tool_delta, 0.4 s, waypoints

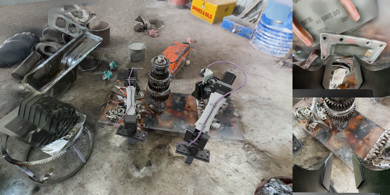R 295 649 676, -46 46 76, 86 0 52, 41. L -99 1065 1083, -7 99 11, 90 2 43, 44. Camera 1095, 1 72 70, 100 -1 0

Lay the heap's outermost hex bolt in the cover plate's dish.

R500500500500500500501 L504501508499503501486
